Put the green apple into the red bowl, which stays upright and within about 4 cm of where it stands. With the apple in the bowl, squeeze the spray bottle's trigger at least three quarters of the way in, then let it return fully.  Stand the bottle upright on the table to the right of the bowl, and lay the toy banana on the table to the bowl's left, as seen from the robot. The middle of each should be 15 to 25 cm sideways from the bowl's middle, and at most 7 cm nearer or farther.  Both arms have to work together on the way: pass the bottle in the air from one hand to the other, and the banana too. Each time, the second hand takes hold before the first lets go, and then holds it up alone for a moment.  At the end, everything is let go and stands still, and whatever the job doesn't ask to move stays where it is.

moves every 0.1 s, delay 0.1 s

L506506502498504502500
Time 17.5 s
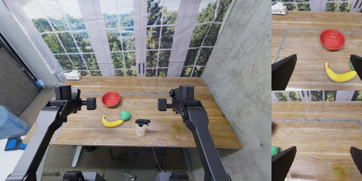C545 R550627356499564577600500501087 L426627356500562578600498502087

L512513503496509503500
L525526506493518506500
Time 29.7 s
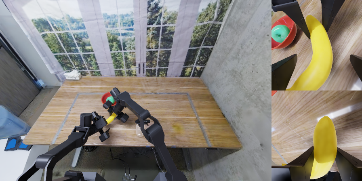C545 R457679362454589498579540454027 L450679351539562568556543429086

L504506507
L502504504
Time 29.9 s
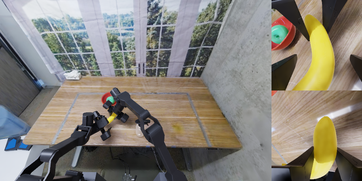C545 R457679362454589499579540454027 L451681353539562568556543429086

L501501502500500500460
L500500501500500500460
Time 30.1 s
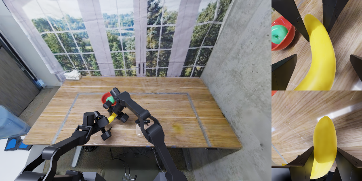C545 R457679362454589499579540454027 L451681354539562568556543429078

L500500501500500500460
L501502500499500500460
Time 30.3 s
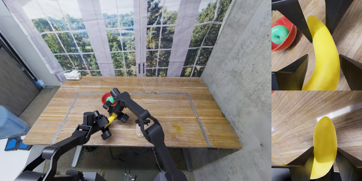C545 R457680361455589498580540455027 L451681354539561569556544429043

R500498501 L501502499499500500464
L500500500500500500469
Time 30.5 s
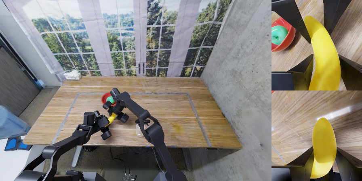C545 R457680361455589498580540455027 L452681354539562568555544429032

L499500500500499500470
L500500500500499500470
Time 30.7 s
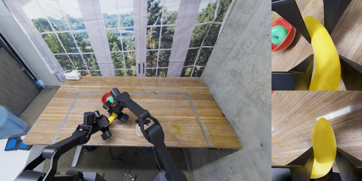C545 R457680361455589498580540455027 L452681354539562568555544429031

hold
hold
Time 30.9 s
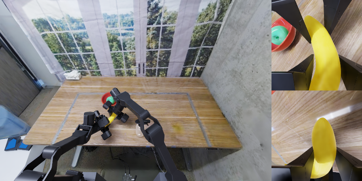C545 R457679361455589498580540455027 L452681355539562568555544429031

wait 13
R500500500500500500538 L499500500
R501500500500500500538
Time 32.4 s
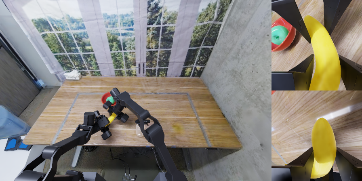C545 R457679361455589498580540455028 L452681355539561569556544429031

R505492500500500500534
R510486500500499500513
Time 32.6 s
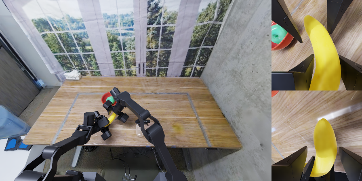C545 R457678362454589499579541454059 L451681354539562568556543429031

R524476506508496501519
R536469511517493502521
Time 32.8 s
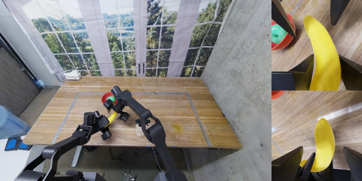C545 R460674362453588500579542455070 L451682354539562568556543429031

R550467514527491501511 L494497506499498498490
R558469514534490500500 L486496512499495497490
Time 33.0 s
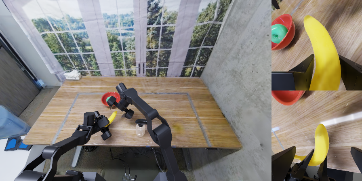C545 R468667365451587510580549466088 L451681354539562568556543429031

R563472507537492499500 L472494524498488495490
R564475501536495498500 L463493532496484493490
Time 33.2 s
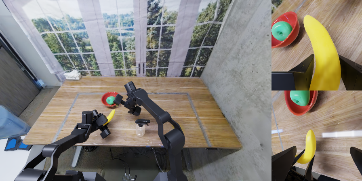C545 R480660367450582528582556485087 L447681358537562569561541432031

R565476497536498495500 L454492542496481491490
R565476496536500492500 L451494545495480490490
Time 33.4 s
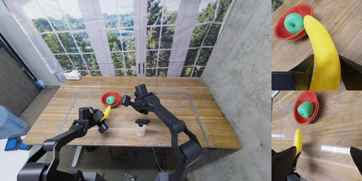C545 R492654367449573546582557501087 L439679365531562572571535439031

R565476497534503489500 L450499548494481490490
R564476498533505487500 L451502550494483490490
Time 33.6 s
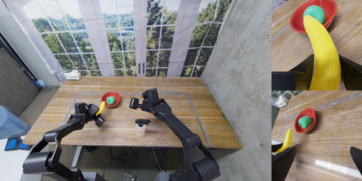C545 R506649366454562563586549515087 L429678374525563574581528449031

R554479500528505486500 L454507551494485490490
R545482500523505487500 L456510552494486490490
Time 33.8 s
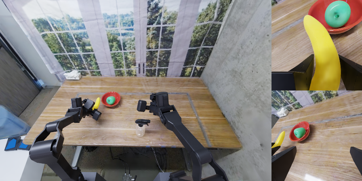C545 R518643366461550577590538521087 L420679384521564574588520457031

R530488500515504490500 L461512549494488490490
R521493501510503493500 L464514547494489491490
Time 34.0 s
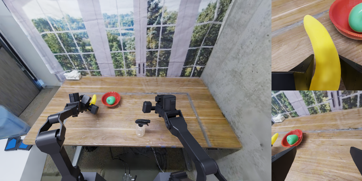C545 R526639366467541585593527524087 L411682395518566573593512466031

R510498501504502496500 L475519535496493494490
R504502500 L483524523497495496490
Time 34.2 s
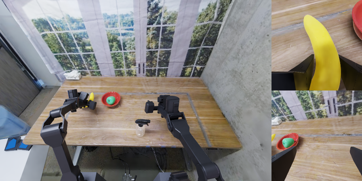C545 R529637367470537588595522523087 L405685403517568571596505472031

R500504499 L491524511498498498490
R500503500 L497521505
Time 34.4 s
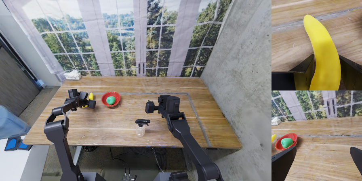C545 R529637367470536588595521523087 L402690407517569570597503474031

R500503500 L500515501
R500503500 L500509500
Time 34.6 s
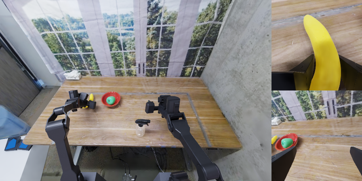C545 R529637367470536588595521523087 L402694408517569570597502475031

R500504500 L500504500500500500540
R500503500 L500502500500500500540
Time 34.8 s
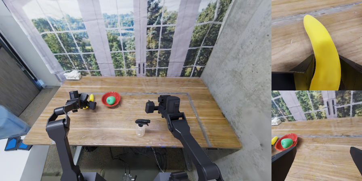C545 R529637367470536588595521523087 L402695408517569570597502475032

R501503500 L500502500500500500540
R501503500 L500502499500500500532
